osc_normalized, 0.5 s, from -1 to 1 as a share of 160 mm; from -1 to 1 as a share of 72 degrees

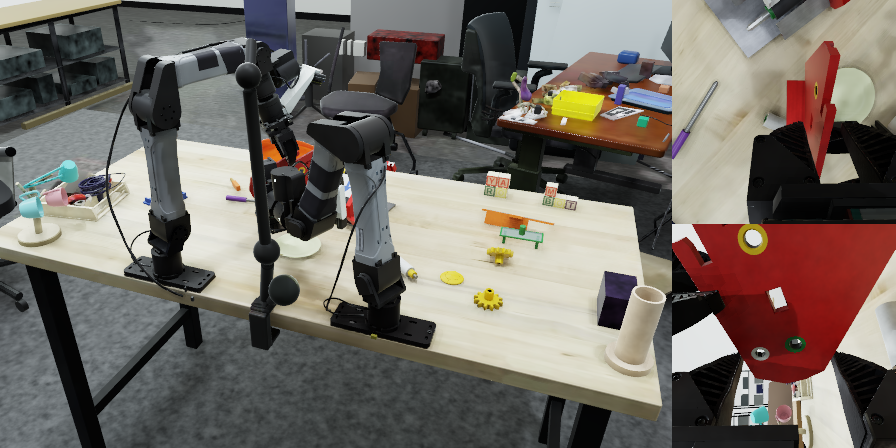R 239 131 130, 70 70 -10, -2 -12 -99, 86. L 292 82 193, 14 -28 -95, -73 -68 9, 37. Camera -879 -484 740, 81 31 -49, 36 -93 0

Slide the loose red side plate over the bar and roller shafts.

[0.004, -0.003, -0.002, 0.000, 0.000, -0.003, 0.04, 0.002, 0.001, 0.000, 0.002, -0.002, -0.001, 1.00]
